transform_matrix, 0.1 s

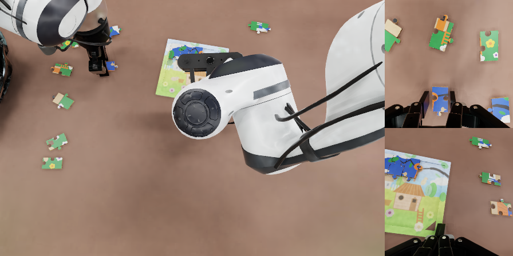R 361 -87 19, 44 -15 -88, -1 -99 16, 0. L 441 183 15, -8 0 -100, 99 12 -8, 35. Camera -4 -24 866, 33 0 -94, 3 -100 1
right matrix: 0.897 -0.010 0.442 0.361 0.063 -0.987 -0.150 -0.087 0.438 0.163 -0.884 0.019; gripper: 0.000
left matrix: -0.122 0.989 -0.078 0.441 0.992 0.122 0.000 0.183 0.009 -0.077 -0.997 0.015; gripper: 0.035

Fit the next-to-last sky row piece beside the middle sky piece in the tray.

right matrix: 0.897 -0.010 0.442 0.361 0.063 -0.987 -0.150 -0.086 0.438 0.162 -0.884 0.019
left matrix: -0.122 0.989 -0.080 0.443 0.993 0.122 -0.004 0.180 0.006 -0.080 -0.997 0.016
